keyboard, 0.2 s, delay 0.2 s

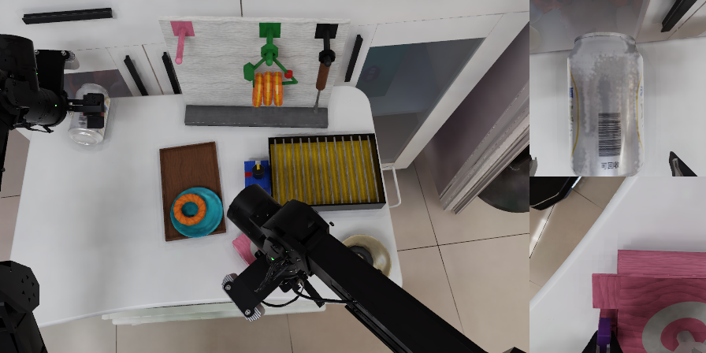R 33 702 117, 1 100 -1, -62 1 79, 7. L -358 671 398, 1 91 42, 100 0 -2, 86. Camera 761, 0 93 38, 100 0 0

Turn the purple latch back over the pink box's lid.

R> f4 k1 e3 l1 x7
